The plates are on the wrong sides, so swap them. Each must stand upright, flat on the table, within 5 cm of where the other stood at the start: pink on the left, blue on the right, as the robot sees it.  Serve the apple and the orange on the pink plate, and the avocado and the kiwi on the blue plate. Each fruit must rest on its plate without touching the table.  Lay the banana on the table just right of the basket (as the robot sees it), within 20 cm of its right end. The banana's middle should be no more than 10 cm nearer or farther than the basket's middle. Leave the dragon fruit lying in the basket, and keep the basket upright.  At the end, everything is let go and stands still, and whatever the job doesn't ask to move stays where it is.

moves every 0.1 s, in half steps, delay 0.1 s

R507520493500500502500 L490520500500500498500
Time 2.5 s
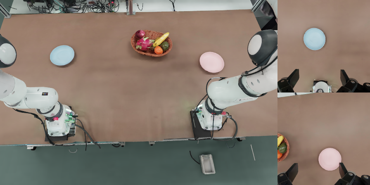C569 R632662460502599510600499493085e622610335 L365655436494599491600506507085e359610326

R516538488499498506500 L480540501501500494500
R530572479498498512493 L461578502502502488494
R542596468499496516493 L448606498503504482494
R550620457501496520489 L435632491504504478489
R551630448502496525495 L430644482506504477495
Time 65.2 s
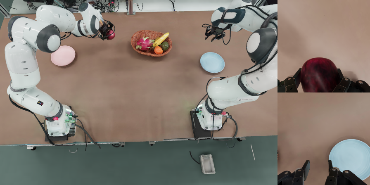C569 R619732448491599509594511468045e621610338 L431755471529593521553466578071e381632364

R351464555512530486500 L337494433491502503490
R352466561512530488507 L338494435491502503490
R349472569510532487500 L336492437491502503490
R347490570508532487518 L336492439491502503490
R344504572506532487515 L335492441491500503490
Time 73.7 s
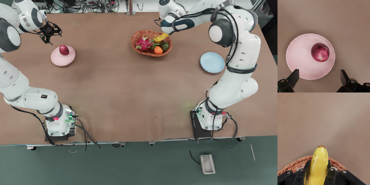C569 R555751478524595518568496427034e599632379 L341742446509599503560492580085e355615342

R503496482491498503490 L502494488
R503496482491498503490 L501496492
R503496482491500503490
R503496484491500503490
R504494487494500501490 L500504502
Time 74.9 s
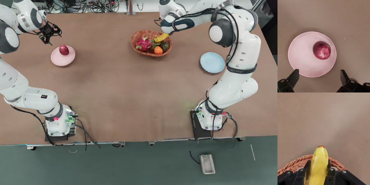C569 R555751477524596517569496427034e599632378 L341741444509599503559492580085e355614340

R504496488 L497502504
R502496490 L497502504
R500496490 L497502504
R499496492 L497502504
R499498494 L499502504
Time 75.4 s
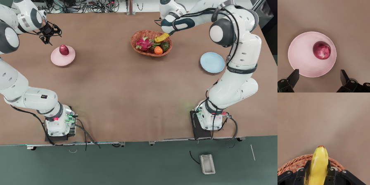C569 R555751477524596516569495427034e599631378 L341741444509599503559492580085e355614340

R499498494 L499502504
R501500496 L499502504
L499502504
L499502504
L499502504
L499502504
R521490497496494497490 L522504504502504502500
R541480499493488495490 L544504503504508503500
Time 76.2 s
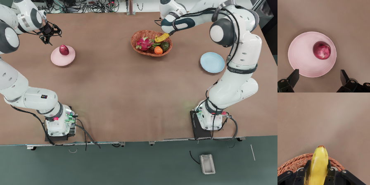C569 R556751476524596515569494428034e601631378 L341741444509600503560492580085e355614340

R579464501485478490490 L589504502508512503500
R609450500482470487490 L622506498512516504500
R640464501479462482490 L653506493515520505500
R656484499475454478490 L669502485518524503500
R656532497476452474490 L673496482518526503500
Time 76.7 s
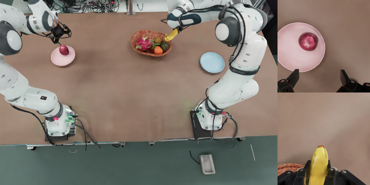C569 R577744476530595508581479446034e606628376 L364743446507599508569490572085e359614339

R650570500479450470490 L670494479518526503500
R625600502482454471490 L665494482520524503500
R598618510486458473490 L663494484519524505500
R560624518494470485490 L665496484517524505500
R537624522499482492490 L666500487518524503500
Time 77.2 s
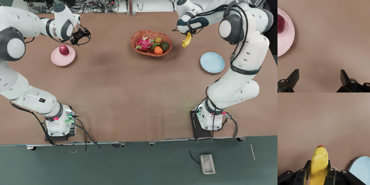C569 R601758473543590504587459472034e610629379 L399742443505598518580485558085e365613338

R518604525503488496490 L667504493518524503500
R508584526505492497490 L666510499516524503500
R501564529507496497490 L669514505516524503500
R499552530509498497490 L674514512516524503500
R496536534509498495490 L680514517516524501500
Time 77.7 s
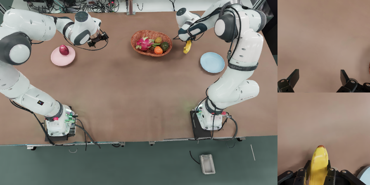C569 R604773472543590503588459477034e610635386 L431741439506596529589482541085e372615340

R498526534509498495490 L684516518514524498500
R496518534509498495490 L684516518515524496500
R496514534509498495490 L684516518515524494500
R496514534509498495490 L686514518517524495500
R497514532509498495490 L686514518517526497500
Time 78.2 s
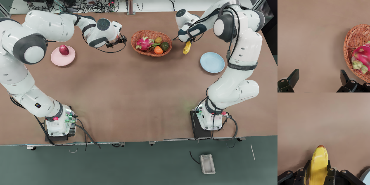C569 R604775472543590503588458477034e609637387 L464742438513592537595477523085e384621346

R497516532509498495490 L685514520517524497500
R497516530509498495490 L687514522517524497500
R497516530509498495490 L687516522517524497500
R497516530509498495490 L687516522517524497500
R497516530509498495490 L687518524517524497500
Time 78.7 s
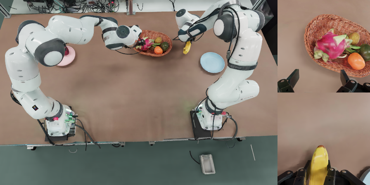C569 R604775473543590503588458477034e609637387 L499742437522587543596473503085e399632351

R497516530509498495490 L685518524519522497500
R496516526507500497490 L666536527516520499500
R497512518 L647556530516518499500
R498506512 L602570535510512500500
R501500508 L565576537508508501500
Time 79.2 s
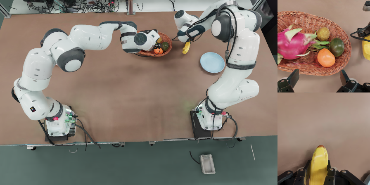C569 R603777476545589506587458476034e608639388 L527748436530583548595472489085e413646354

R503496507 L533554536504504501500
R503496505 L517528531
R502496502 L512506524
L509496520
L505498517
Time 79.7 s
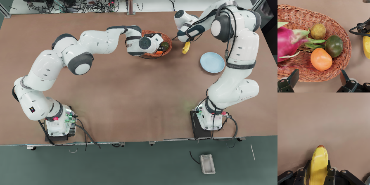C569 R603777476545589506587458476034e608639389 L531754439530582548595472488085e418655356

L502502514
L502506512
L500506512
L500506512
L500506512
L500506512
L500506512
L502506512
L503506509
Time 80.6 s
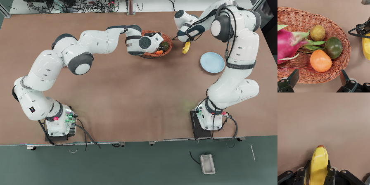C569 R603777476545589507587458476034e608639389 L531754440530582549595472487085e418655356

L505506507
L503504505
L503504505
L503502505
L504502503
L504502503
L504502503
L504504503
L502504502
L502504502
L502502502
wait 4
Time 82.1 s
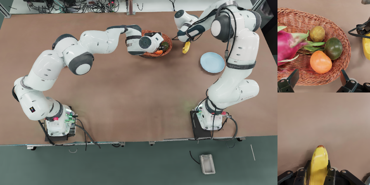C569 R603776477545589507587458476034e608639389 L531754441530582549595473487085e418656357

hold
L502502498
L503502496
L503502496
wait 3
R502500498500500500519 L505516507
R502500498500500500519 L510532516494500499500
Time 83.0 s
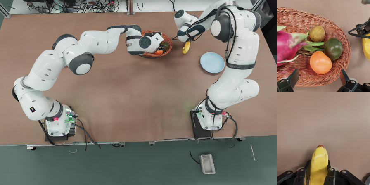C569 R603777476545589507587458476034e608639388 L532755441531582549595472486085e418658358

R500500498500500500519 L518554529492502499500
R500500500500498500513 L522570538488502498500
R490482496 L524570540490500496500
R483464495 L524566536492500499500
R473438494500500502500 L524552528
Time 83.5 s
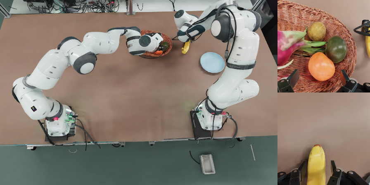C569 R603775477545589508588458476053e608637387 L534765447533584544594470486085e419668363

R467418489 L523538518
R468392483493502515500 L522528514
R469376479490502527500 L520524511
R479370480489500533500 L515516508
R491372480488500535500 L510508504
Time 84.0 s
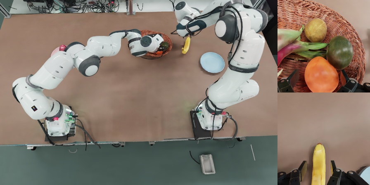C569 R596756477537593508591466476053e609630379 L537772450533584543594470486085e420678365

R497398481489498529500 L506504499
R495424481490498525500 L505500495
R491462482491498517500 L503498492
R488490484490498511500 L501500492
R488504488490498509500 L501500492
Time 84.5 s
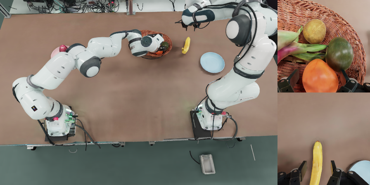C569 R597741476526596507594476476053e614622370 L537772451534583544594469486085e420681365

R487508490491498507500 L501502492
R491506494493500507500 L501502492
R491506494493500507500 L501502492
R490504496493500507500 L501502492
R490504496493500507500 L502502490
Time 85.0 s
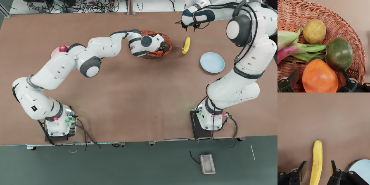C569 R597741475526596506594476477053e614622370 L537772451533584543594469486085e421681365

R490504496493500507500 L501502492
R490504496493500507500 L501500494
R490504496493500507500 L501500494
R494502499495498505500 L501500496
R495502503 L501500496
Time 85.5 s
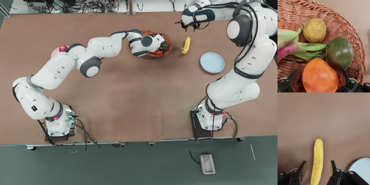C569 R596741474524597504595478477053e614622370 L537772451533584543594470487085e421681365

R497502506 L501500496
R497502506 L501500496
R495502505 L501500496
R495502505 L503500496
R497502506 L503500496
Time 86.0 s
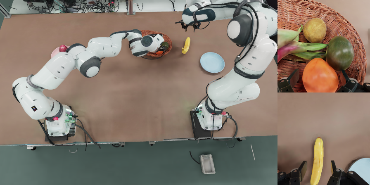C569 R596741474523597504595478478053e615622370 L537772451533584543595470487085e421681365

R497502506
R497502506
R497502506
R497502506
R499502506
R499502504
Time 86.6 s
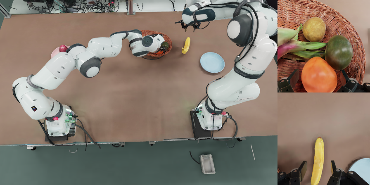C569 R596741475523597504595478478053e615622370 L537772450533584543595470487085e421681365

hold
hold
hold
hold
L500500500502500498460
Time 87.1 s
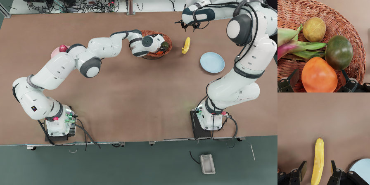C569 R596742475523597503595478478053e615622371 L537772450532584543595470487085e421681365

L500498500500500498460
L500500500500500498460
L500498500500500498460
L500500498500500498460
L500500498500500498460
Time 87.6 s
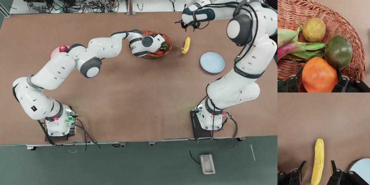C569 R596742475523597503595478478053e615622371 L537772450532584543595471486064e421681364

L500482498500500498460
L500462498
L498440498
L494422497
L481410493
